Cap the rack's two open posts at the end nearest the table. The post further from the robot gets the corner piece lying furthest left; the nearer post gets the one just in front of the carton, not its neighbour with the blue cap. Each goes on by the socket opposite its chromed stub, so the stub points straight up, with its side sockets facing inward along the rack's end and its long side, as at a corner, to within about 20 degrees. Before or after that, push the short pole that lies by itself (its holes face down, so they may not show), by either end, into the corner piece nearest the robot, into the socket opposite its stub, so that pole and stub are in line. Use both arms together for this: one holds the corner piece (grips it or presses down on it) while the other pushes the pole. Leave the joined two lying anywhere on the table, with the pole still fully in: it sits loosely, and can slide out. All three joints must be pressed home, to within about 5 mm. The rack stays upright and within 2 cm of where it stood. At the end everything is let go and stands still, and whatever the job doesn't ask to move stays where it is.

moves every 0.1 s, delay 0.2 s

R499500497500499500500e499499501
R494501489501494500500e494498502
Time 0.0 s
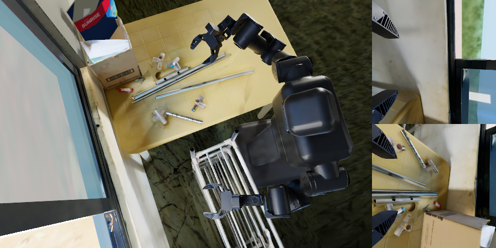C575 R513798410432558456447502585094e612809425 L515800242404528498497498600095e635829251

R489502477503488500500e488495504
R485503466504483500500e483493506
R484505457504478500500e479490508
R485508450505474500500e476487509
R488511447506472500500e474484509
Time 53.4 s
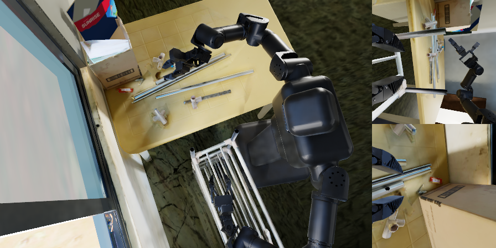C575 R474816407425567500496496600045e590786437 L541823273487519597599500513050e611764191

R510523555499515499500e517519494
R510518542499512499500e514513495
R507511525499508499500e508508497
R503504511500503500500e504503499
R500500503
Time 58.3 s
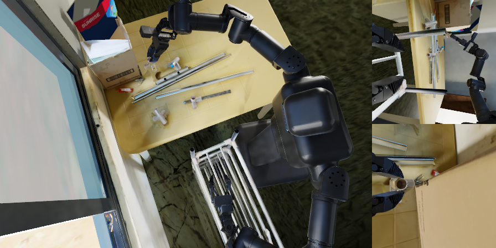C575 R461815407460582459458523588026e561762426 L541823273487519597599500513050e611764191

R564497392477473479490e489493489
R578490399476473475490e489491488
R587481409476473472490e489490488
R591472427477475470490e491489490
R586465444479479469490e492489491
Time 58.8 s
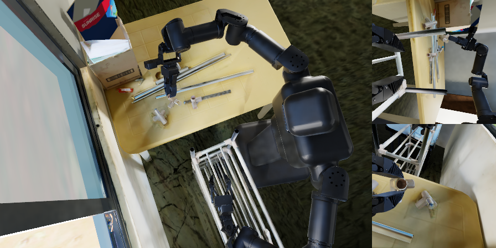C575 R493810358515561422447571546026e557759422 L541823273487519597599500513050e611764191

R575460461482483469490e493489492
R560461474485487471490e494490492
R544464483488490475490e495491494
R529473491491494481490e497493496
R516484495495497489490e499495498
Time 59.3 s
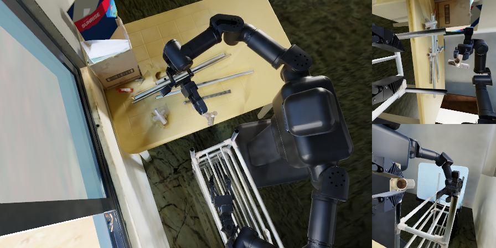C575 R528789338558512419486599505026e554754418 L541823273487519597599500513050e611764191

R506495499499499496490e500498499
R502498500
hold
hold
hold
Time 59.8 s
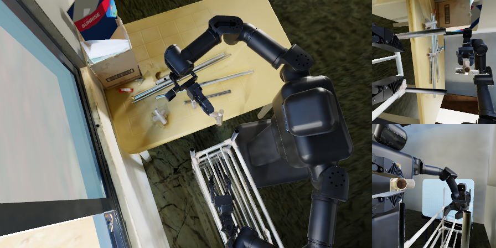C575 R532785337561503421496600501026e552752416 L541823273487519597599500513050e611764191

hold
R513502488499494499490e495499492
R543506464497483495490e484496474
R568511451497474492490e478492460
R561512465500478493490e482493465
R529507487501490497490e493496484
R506503498
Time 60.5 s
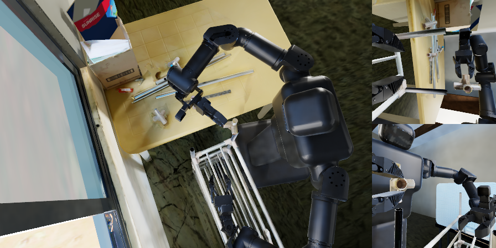C575 R553788322580494440505600497026e548751408 L541823273487519597599500513050e611764191

hold
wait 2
R499503500
R498505499
R498506499
R499506499
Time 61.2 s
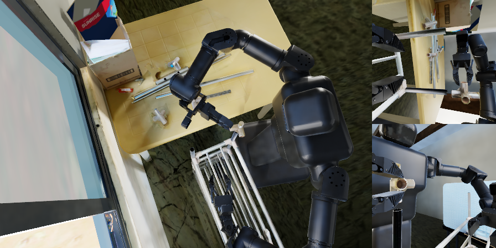C575 R554789321581495441505600497026e546750404 L541823273487519597599500513050e611764191

R499505499
R499504499
R499504500
R500504500
R501505500
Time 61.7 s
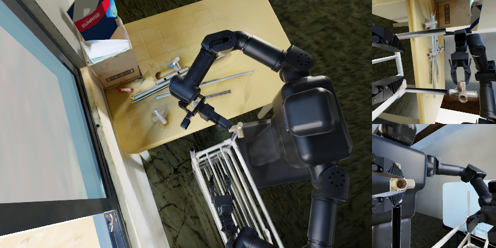C575 R553791321581495441505600497026e545751403 L541823273487519597599500513050e611764191

R501505500
R500506500
R500506499
R501505499
R501505500
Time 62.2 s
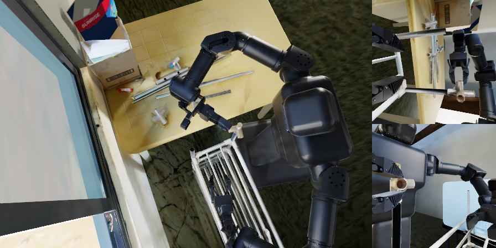C575 R553793321581495441505600497026e545752403 L541823273487519597599500513050e611764191

R501504500
R500503500
hold
hold
hold
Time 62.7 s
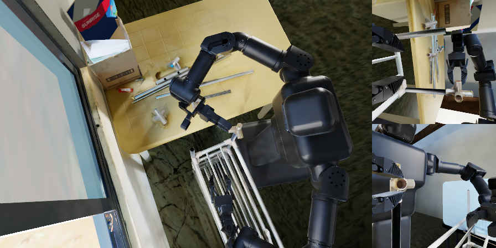C575 R553794321581494441505600497026e545753403 L541823273487519597599500513050e611764191

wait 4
R501505500
R501510500
R501513500
R501513500
R501513500
R501513500
R500507500
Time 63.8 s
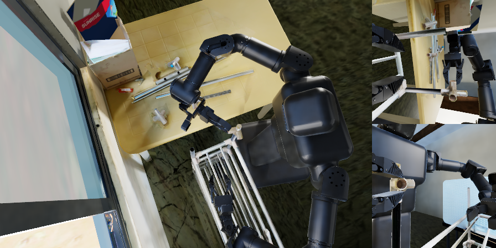C575 R554800321581495441505600497026e545755402 L541823273487519597599500513050e611764191

R500503500
R500503500501500501521
R500503500501501501521
R500502500501500501519
R500500501500500500508
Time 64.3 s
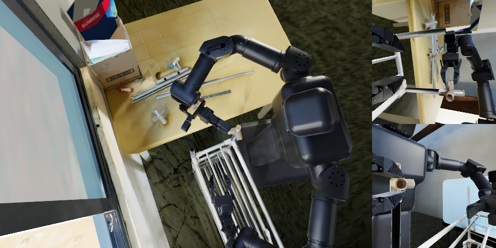C575 R554802320580495441504600497039e545757402 L541823273487519597599500513050e611764191

hold
hold
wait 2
R496497503
R492494506
R489493507
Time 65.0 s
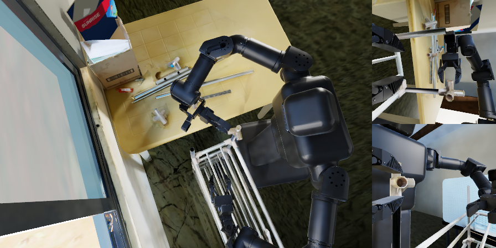C575 R554802321581494441505600497046e545756402 L541823273487519597599500513050e611764191

R492495505
R489478507
R484460511
R487469507
R496490502
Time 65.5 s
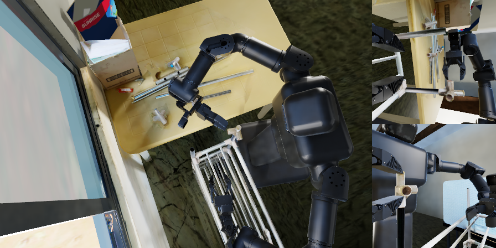C575 R548792325580494441505600497046e545753402 L541823273487519597599500513050e611764191

hold
hold
R497508504502499508500e501495501
R486527512505495528500e503483505
R463541522507491552500e507469508
R433538528507488566500e511459511
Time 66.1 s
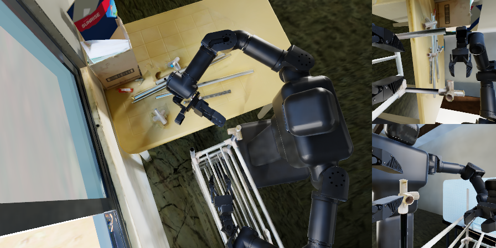C575 R545796328582511444487599501046e547746404 L541823273487519597599500513050e611764191

R411520528506488567500e514458512
R413499522505489558500e514465510
R441489513503493537500e511477508
R477491504501497515500e505490503
R495498501
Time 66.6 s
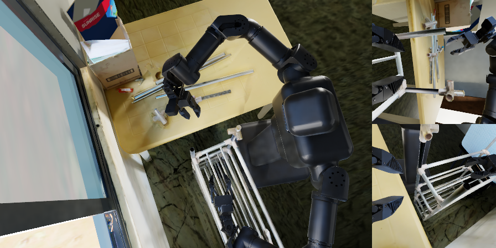C575 R508805340537584461408540499046e551732408 L541823273487519597599500513050e611764191

R499500501
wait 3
R494505502502498503500e499499498
R480519509508493513500e498495492
R463532516515486524500e496490484
R450535521520479531500e496485477
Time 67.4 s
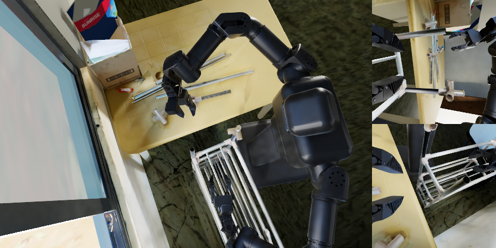C575 R503808342529590468404529497046e552728406 L541823273487519597599500513050e611764191

R442530523522472535500e496482473
R443520521522467535500e499480472
R452511516521466530500e501480473
R465505511518468522500e502482475
R478503508514473514500e502485480
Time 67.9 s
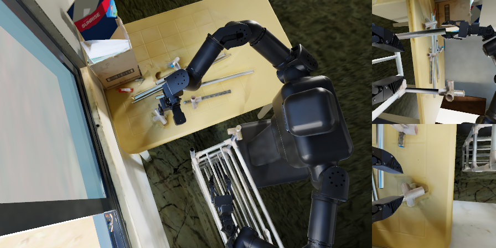C575 R474821352475597504416481450046e550721396 L541823273487519597599500513050e611764191

R489501507509483508500e502491488
R496500504504494503500e501496495
hold
hold
hold
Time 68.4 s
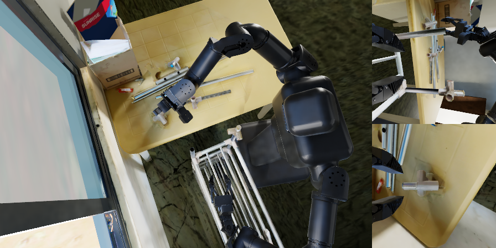C575 R468822354461592509435479427046e550717389 L541823273487519597599500513050e611764191

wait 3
R498505499501500500495
R496510498501499501495
R496513498501499501500
R496513499502500501500
R495513500
R495514500
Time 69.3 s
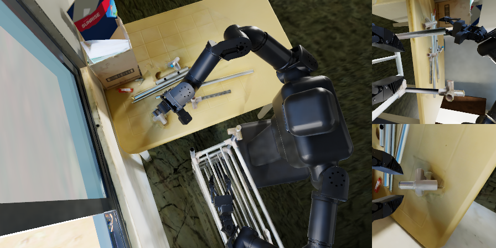C575 R467826354460591511435480426042e549719387 L541823273487519597599500513050e611764191

R494514501
R495511500
R496510500
R496509500
R497508499
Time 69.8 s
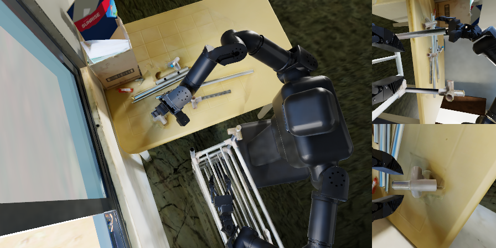C575 R464831354459591511435480426042e546723385 L541823273487519597599500513050e611764191

R498506499
R499503499499499500460e499505505
R500501499499499500460e499503505
R501501499500500500468
R502501499500500500478
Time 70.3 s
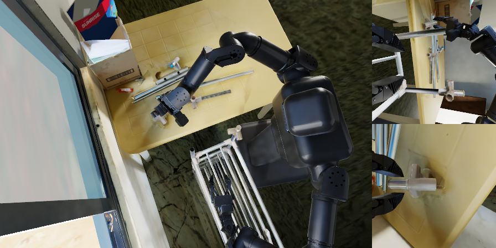C575 R463833355459591511436480426022e546726385 L541823273487519597599500513050e611764191

R501501499500500500478
R501501499500500500478
R501490499
R501479499
R504474490494497506490
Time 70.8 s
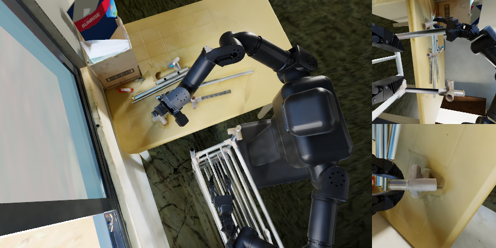C575 R464833354459591511436480426023e547724387 L541823273487519597599500513050e611764191

R508476481489495511490
R515480477489493512490
R515479475489493513490
R510488485493496508490
R505497495498498502490
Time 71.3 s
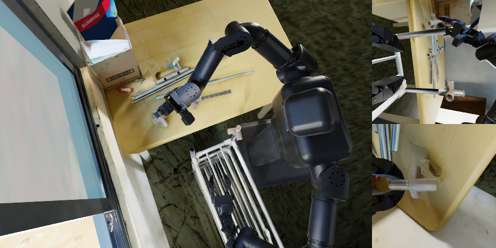C575 R467821346443582494447458426023e551718393 L541823273487519597599500513050e611764191

hold
hold
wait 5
R498498499499500501490e500500500
R491493495499497505490e500501500
R481486490498494510490e499502500
